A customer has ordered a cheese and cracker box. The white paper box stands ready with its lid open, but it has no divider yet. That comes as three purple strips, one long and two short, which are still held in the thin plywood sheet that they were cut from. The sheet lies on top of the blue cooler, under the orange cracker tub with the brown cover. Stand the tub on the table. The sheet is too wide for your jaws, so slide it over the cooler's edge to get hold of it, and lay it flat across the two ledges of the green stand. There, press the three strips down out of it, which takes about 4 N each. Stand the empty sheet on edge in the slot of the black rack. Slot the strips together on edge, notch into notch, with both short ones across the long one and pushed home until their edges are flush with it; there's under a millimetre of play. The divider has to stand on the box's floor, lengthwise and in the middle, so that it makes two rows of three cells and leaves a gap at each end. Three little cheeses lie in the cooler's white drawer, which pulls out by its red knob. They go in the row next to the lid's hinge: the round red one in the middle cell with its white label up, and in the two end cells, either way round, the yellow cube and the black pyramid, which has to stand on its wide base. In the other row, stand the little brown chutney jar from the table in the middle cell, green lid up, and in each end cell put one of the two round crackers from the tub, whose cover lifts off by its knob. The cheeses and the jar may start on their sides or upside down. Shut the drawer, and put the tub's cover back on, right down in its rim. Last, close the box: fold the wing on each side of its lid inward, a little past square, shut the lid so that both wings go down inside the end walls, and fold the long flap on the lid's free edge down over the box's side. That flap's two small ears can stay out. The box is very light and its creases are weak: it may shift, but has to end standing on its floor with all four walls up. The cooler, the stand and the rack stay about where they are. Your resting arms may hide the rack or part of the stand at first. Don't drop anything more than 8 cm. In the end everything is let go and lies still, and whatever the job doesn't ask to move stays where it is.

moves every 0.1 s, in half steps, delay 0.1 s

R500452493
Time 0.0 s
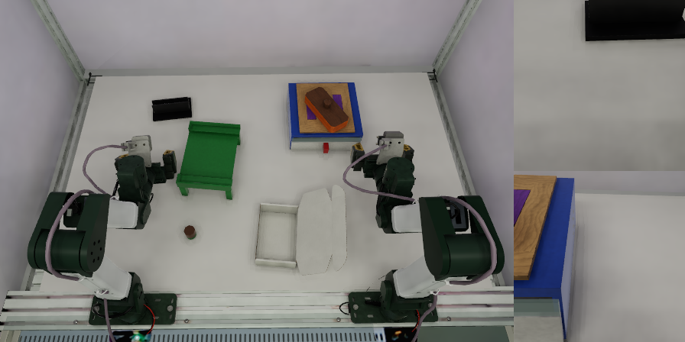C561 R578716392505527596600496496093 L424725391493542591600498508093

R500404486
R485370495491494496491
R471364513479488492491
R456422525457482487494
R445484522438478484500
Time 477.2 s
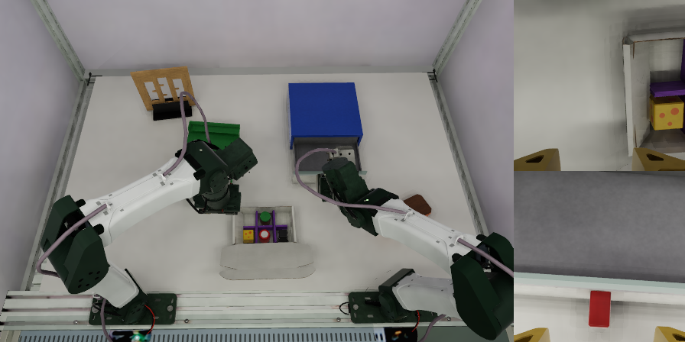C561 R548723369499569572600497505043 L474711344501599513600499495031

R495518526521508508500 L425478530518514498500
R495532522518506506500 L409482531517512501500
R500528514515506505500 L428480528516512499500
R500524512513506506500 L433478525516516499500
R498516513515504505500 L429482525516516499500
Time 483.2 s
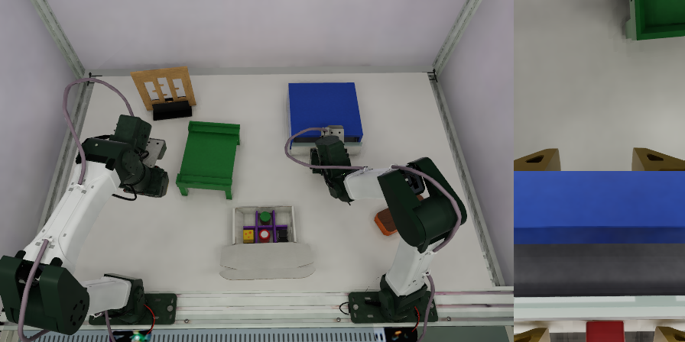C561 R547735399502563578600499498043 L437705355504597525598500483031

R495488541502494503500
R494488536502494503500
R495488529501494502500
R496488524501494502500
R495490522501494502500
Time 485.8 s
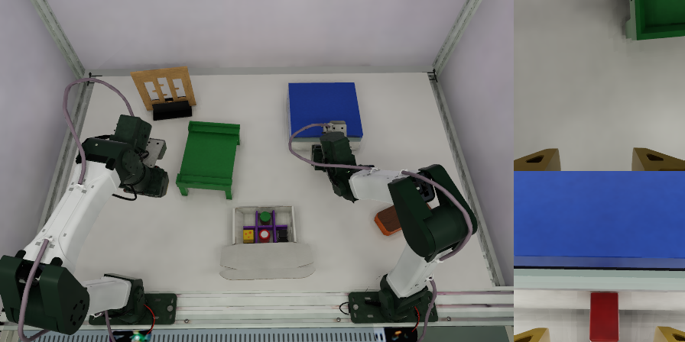C561 R546723396497559581600502502043 L437705355504597525598500483031

R551440415466492491500
R563476412455486488500
R558510422454486486500
R555524414449480487500
R551520412450476488500
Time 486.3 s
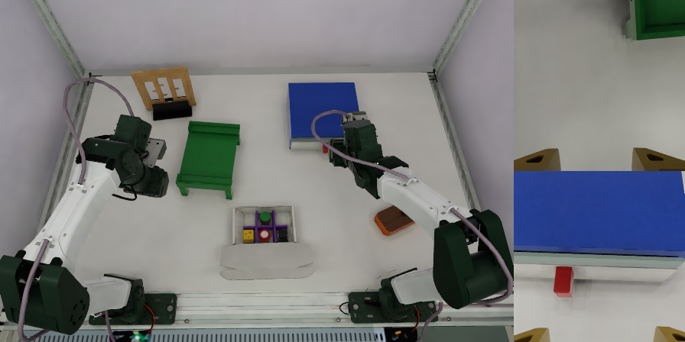C561 R557713387498571570600498505043 L437705355504597525598500483031

R541508425460478492500
R541500423460476492500
R544500419458474493500
R536502426464478494500
R541500418461476494500
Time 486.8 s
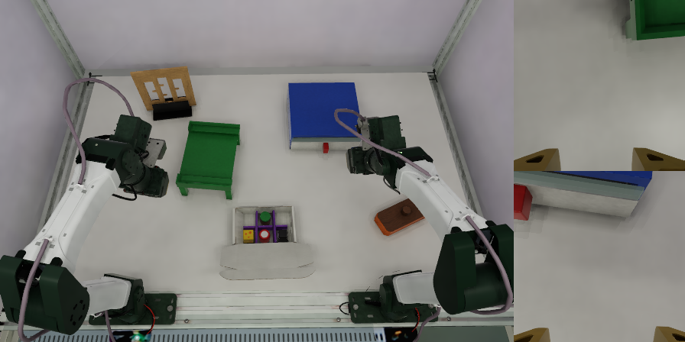C561 R569713378498585553599494513043 L437705355504597525598500483031

R542500413456474494500
R537498423463478497500
R538500417460476496500
R537504409453474496500
R532504419458478498500
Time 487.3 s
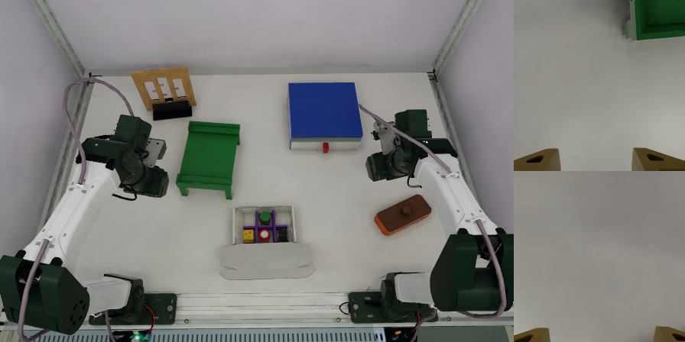C561 R579711369498593537597492524043 L437705355504597525598500483031

R534508415454476498500
R538512406450474498500
R530510416455478500500
R528516417455480500500
R523520420458480500500
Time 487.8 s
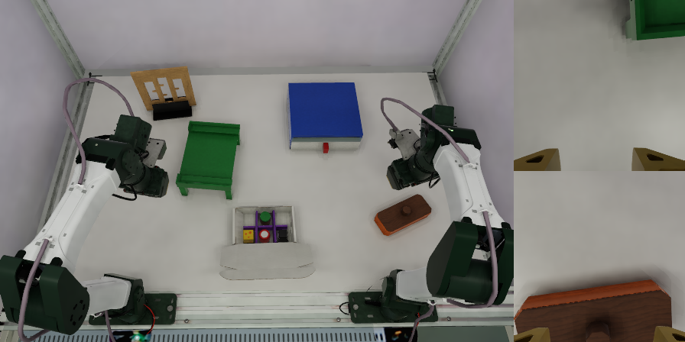C561 R589711362500598520594493533043 L437705355504597525598500483031

R526524420458482500500
R520518429464484499500
R507520444474488500500
R499522453478490499500
R496528455479494501500
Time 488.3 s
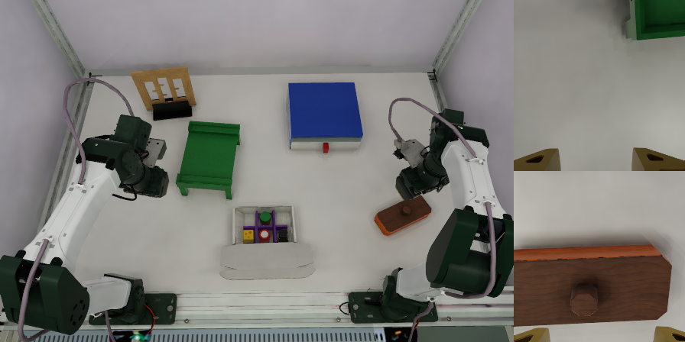C561 R594714357500600510591496540043 L437705355504597525598500483031

R494534457479496501500
R494538457480498503500
R496536460482498502500
R496536463484498501500
R496534463484498501500
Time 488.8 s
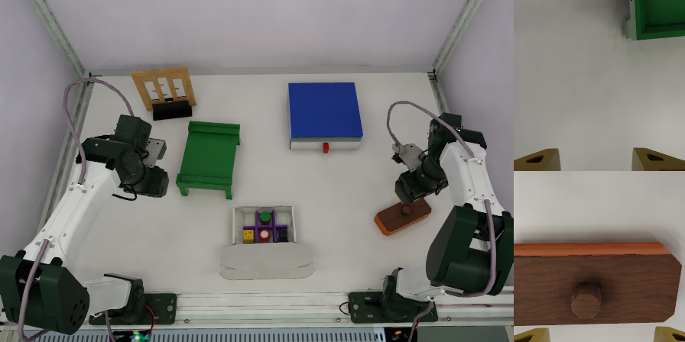C561 R594717356500600507591497542043 L437705355504597525598500483031

R496528463484500501500
R494522464484500501500
R493518462485500502500
R494518459485500502500
R494518459482500502500
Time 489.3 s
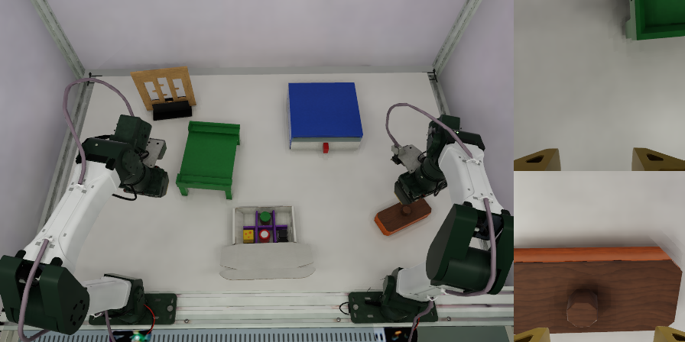C561 R594719356500600508591496542043 L437705355504597525598500483031

R494516459482500502500
R492516460482500502500
R492516460483500503500
R492516460485500502500
R492516460485500502500
R492516460485500502500
R492514460482500502500
R492514460482500502500
R494512464485500502500
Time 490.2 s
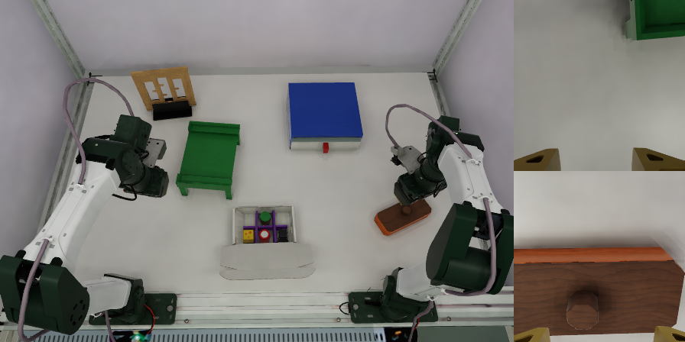C561 R594719356500600507591497542043 L437705355504597525598500483031

R494510464485500502500
R492510465485500502500
R492510465485500502500
R492510465485500502500
R492510465485500502500
R492510465485500502500
R493508466487500501500
R496504474489500502500
R498502485
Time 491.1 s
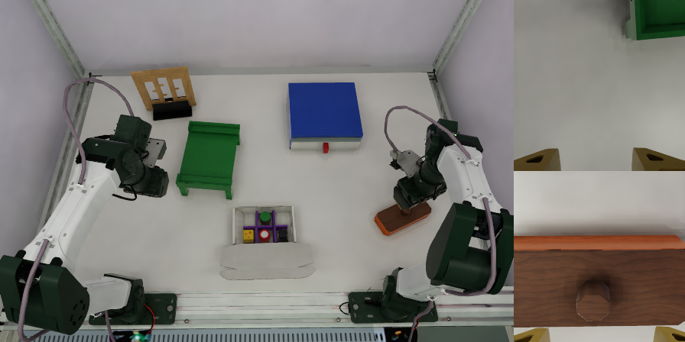C561 R594721352500600502591499542043 L437705355504597525598500483031

R497498492
R499498494
R499498494
R499500494
R500500496
R500500496
R500500496
R500498496
R500500496
hold
R501510494
R502522492
R504532491
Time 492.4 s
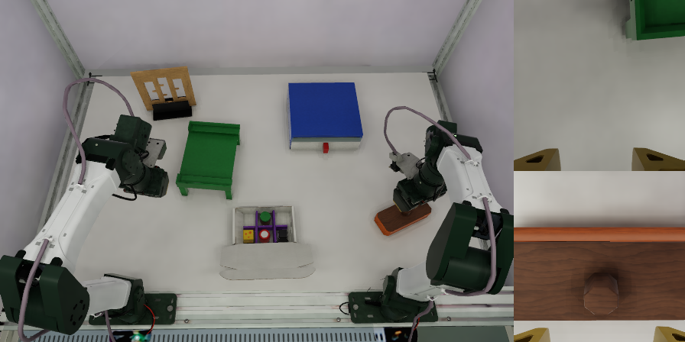C561 R593722350499600499591501542043 L437705355504597525598500483031

R506536499
R508524509508498497500
R508520516510498496500
R507518519510498496500
R506520517508498497500
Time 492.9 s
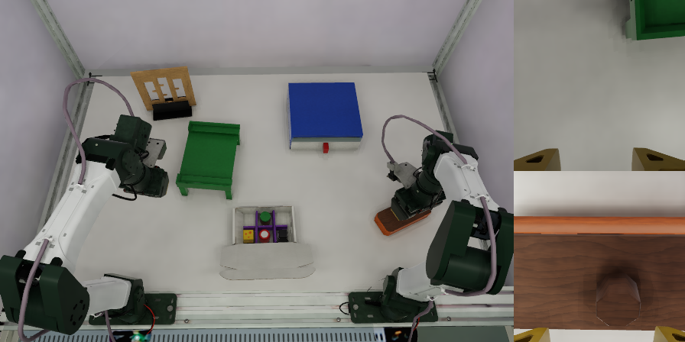C561 R593727348499600498591502542043 L437705355504597525598500483031

R505516516506498499500
R505516516506498499500
R504518514506498499500
R506520513
R505520511
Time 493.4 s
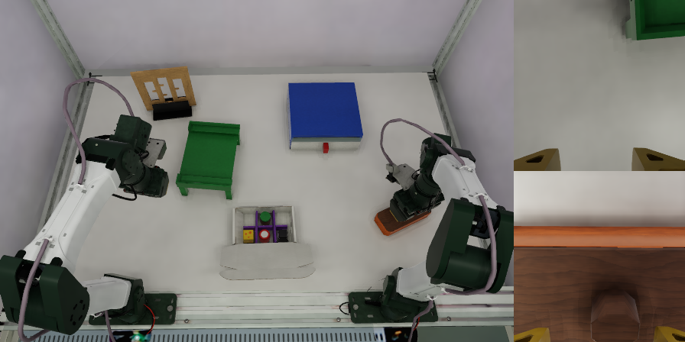C561 R593730348499600499591502542043 L437705355504597525598500483031

R504514514
R504508514
R506504513
R505504511
R505504511
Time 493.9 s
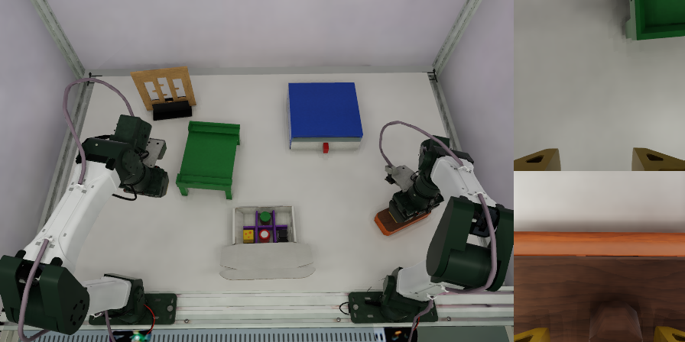C561 R593732349499600499591501542043 L437705355504597525598500483031

R505504511
R505504511
R505504511
R504504510
R504502510
R501502506
R502502503
hold
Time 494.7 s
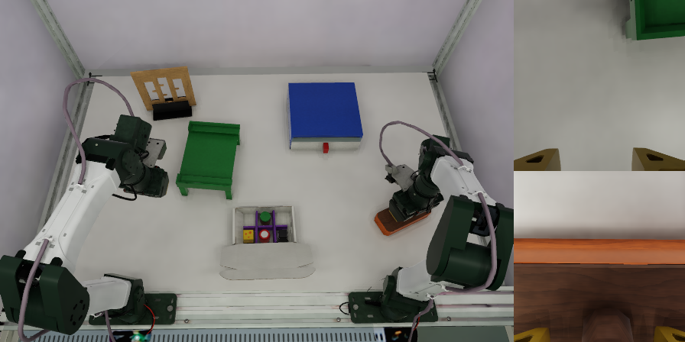C561 R594732350499600501591500542043 L437705355504597525598500483031

hold
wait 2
R499502503500500500495
R499500503500500500495
R499500503500500500490
R499498503500500500490
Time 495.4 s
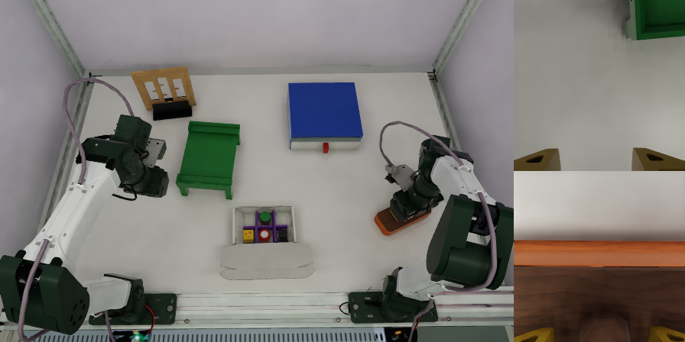C561 R594732350499600500591500543036 L437705355504597525598500483031

R499498503500500500490
R499498503502500499490
R499498503502500499490
R499498503502500499490
R500498500500500500490
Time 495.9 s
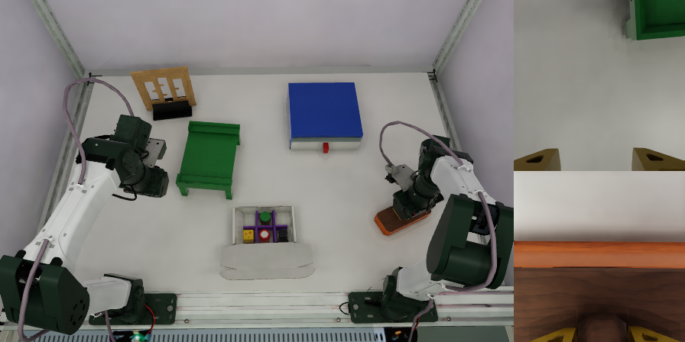C561 R594732350499600501591500543020 L437705355504597525598500483031

R498498501500500500495
R498498501500500500495
R498498501500500500495
R498498501500500500505
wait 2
R498484501
R500470500
R498444504
R495416508
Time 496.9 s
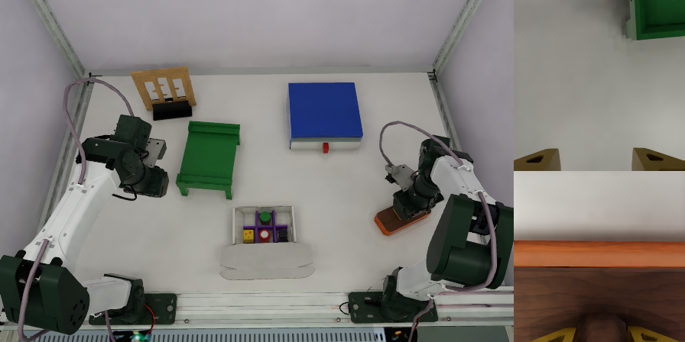C561 R594732349499600499591501542020 L437705355504597525598500483031

R484418536
R470434554
R466458544
R461482550494504501500
R461492555494506501500
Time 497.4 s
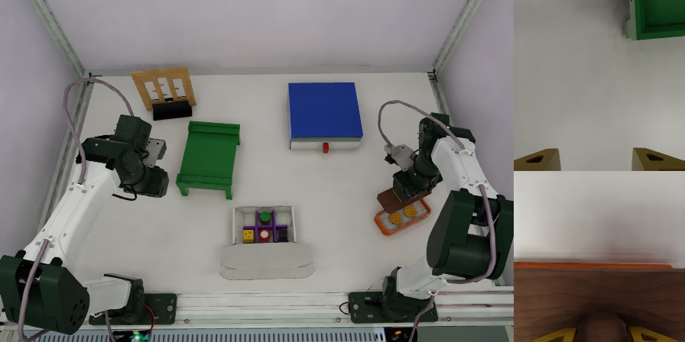C561 R591722359500600502590500544020 L437705355504597525598500483031

R464490555498506501500
R472514546
R480530532502506499500
R484530527
R487536520
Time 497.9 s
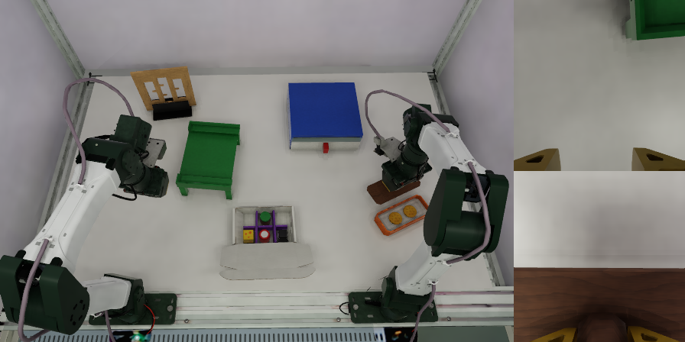C561 R587727367499600499590501543020 L437705355504597525598500483031

R489536512
R490538511
R490534511
R491524512
R491518512
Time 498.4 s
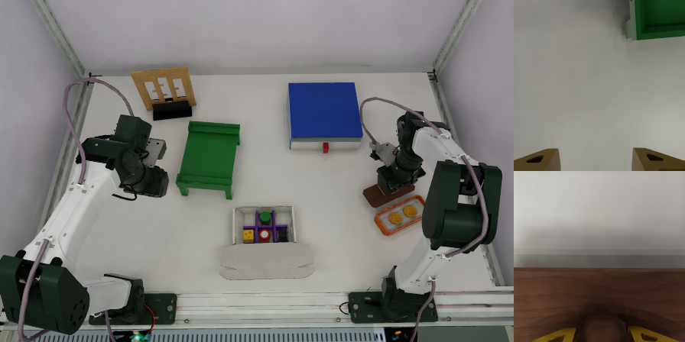C561 R587734367499600499591501542020 L437705355504597525598500483031

R490516511
R491514508
R490516506
R490516506
R490516506
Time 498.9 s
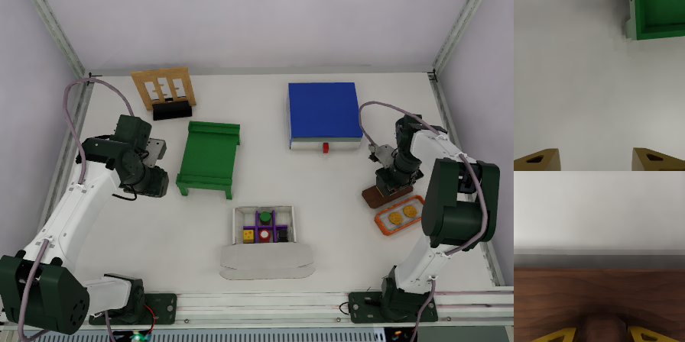C561 R587737367499600500591501542020 L437705355504597525598500483031

R489510505
R490504506
R490500506
R490500504
R489500502
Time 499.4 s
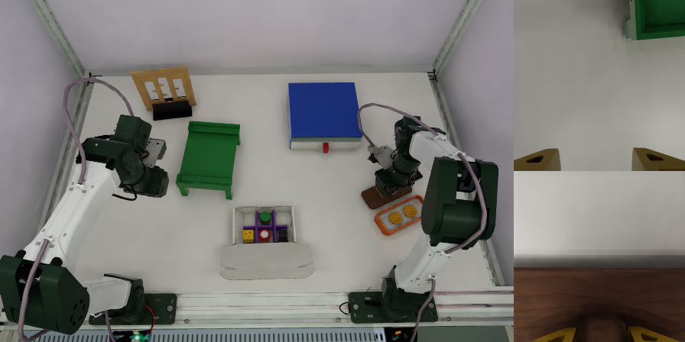C561 R587738368499600500591500542020 L437705355504597525598500483031

R489500502
R489500502
R490500504
R490500504
R492500503
R494500501
R494500501
R494500501
R494500501
R494500501
R494500501
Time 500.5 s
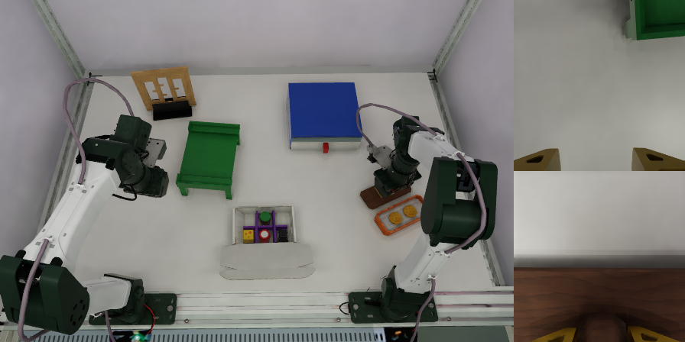C561 R586738368500600500591500542020 L437705355504597525598500483031

hold
hold
hold
hold
R501500502500500500522
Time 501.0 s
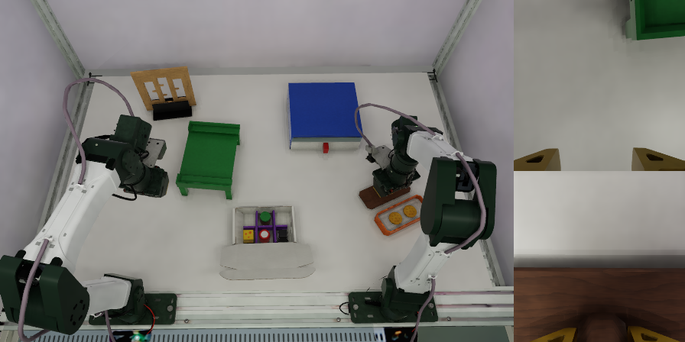C561 R586738368500600500591500542020 L437705355504597525598500483031

R501500502500500500522
R501500502500500500514
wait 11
R501478502
R501458502
R501416494
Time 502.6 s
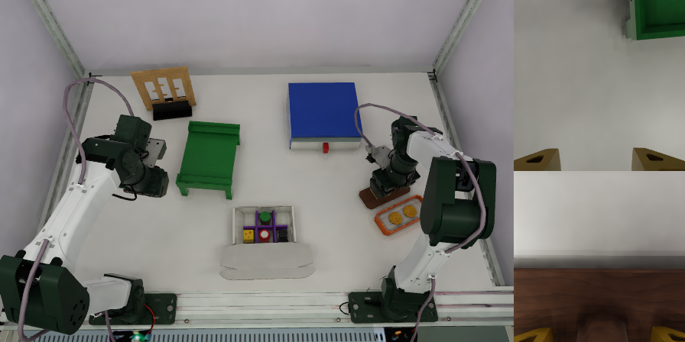C561 R586738368500600500591500542040 L437705355504597525598500483031

R501382483504500502500
R503386448508500505500
R506406419510500505500
R508434396508498509500
R505470412501498509500
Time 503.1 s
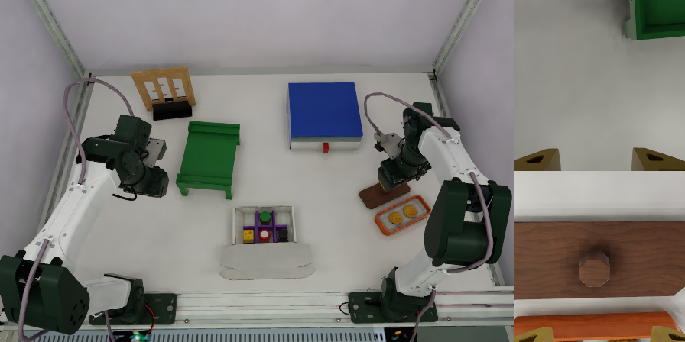C561 R588720363501600509591495541040 L437705355504597525598500483031

R499494418496496509500
R495506428496494509500
R496510425499496510500
R495502442501496509500
R491508463500496507500
